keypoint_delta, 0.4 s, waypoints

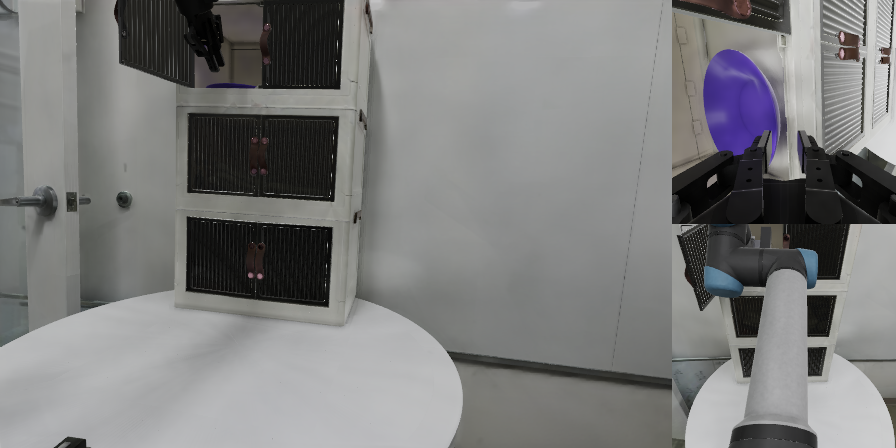R -303 -281 870, 16 75 65, -18 67 -72, 25. Camera 351, 1 11 99, 100 -5 0

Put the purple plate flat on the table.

R522531559487502501492496507
